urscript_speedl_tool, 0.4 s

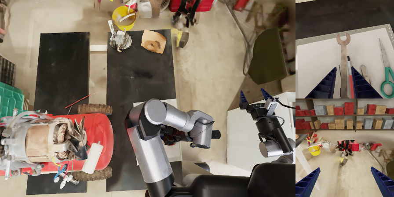R 518 869 225, -11 25 96, 99 2 11, 103. L 50 934 29, -62 78 2, 7 4 100, 33. Camera 1008, 0 98 21, 100 0 0

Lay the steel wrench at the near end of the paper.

speedl(in_tool([0.000, 0.000, 0.000, 0.00, 0.00, 0.00]), a=5) # right
rq_move(0) # right
speedl(in_tool([-0.031, -0.113, -0.017, 0.15, 0.01, -0.16]), a=5) # left
rq_move(255) # left
